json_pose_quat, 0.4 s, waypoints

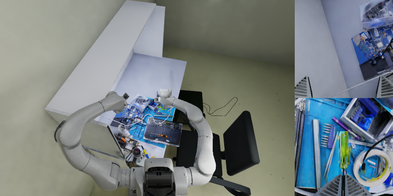R 661 -123 103, 22 -10 -97, 97 -9 23, 2. L 521 285 392, 51 26 -82, -53 -66 -54, 119. Camera -142 31 1435, 57 1 -82, -2 -100 -3
{"right": {"position": [0.661, -0.123, 0.103], "rotation": [0.113, 0.737, 0.665, 0.048], "gripper": 0.002}, "left": {"position": [0.521, 0.285, 0.392], "rotation": [0.222, -0.889, 0.347, -0.201], "gripper": 0.119}}

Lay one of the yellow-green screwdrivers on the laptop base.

{"right": {"position": [0.659, -0.120, 0.105], "rotation": [0.106, 0.740, 0.662, 0.049], "gripper": 0.000}, "left": {"position": [0.520, 0.284, 0.391], "rotation": [0.221, -0.889, 0.347, -0.201]}}
